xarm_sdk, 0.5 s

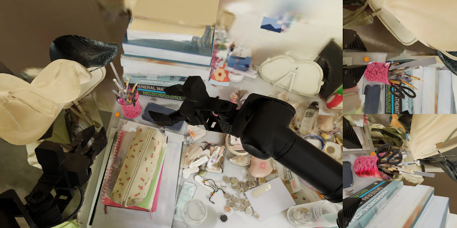R 514 99 116, 35 79 -50, 92 -40 0, 87. L 393 264 119, 88 -6 -47, -7 -100 0, 25. Camera 156 18 744, 45 5 -89, 10 -99 0
right.set_servo_cartesian([513.9, 98.6, 116.5, 179.8, -60.1, 66.7])
right.set_gripper_position(690)
left.set_servo_cartesian([393.4, 264.3, 119.1, 179.8, -62.1, -3.9])
left.set_gripper_position(196)

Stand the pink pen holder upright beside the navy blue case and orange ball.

right.set_servo_cartesian([514.0, 94.5, 119.8, 179.5, -60.2, 66.9])
right.set_gripper_position(691)
left.set_gripper_position(206)
